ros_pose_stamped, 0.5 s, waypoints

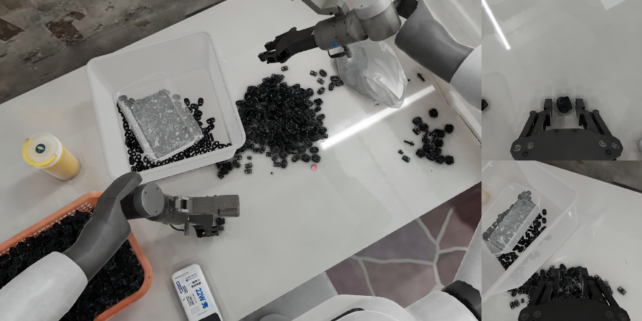R 564 -264 189, 47 55 -69, 54 -80 -26, 28. L 320 -6 16, -25 -46 -85, -87 48 0, 31. Camera 163 24 1016, 25 -14 -96, -49 -87 0
right_pose: {position: {x: 0.5636, y: -0.2638, z: 0.1894}, orientation: {x: -0.892, y: -0.224, z: -0.322, w: 0.226}}
right_gripper: {position: 0.0276}
left_pose: {position: {x: 0.3199, y: -0.0057, z: 0.0156}, orientation: {x: 0.488, y: -0.829, z: 0.140, w: 0.235}}
left_gripper: {position: 0.0313}

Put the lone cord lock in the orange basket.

right_pose: {position: {x: 0.5637, y: -0.2638, z: 0.1895}, orientation: {x: -0.892, y: -0.224, z: -0.322, w: 0.226}}
left_pose: {position: {x: 0.3198, y: -0.0056, z: 0.0157}, orientation: {x: 0.488, y: -0.828, z: 0.141, w: 0.236}}
left_gripper: {position: 0.0000}
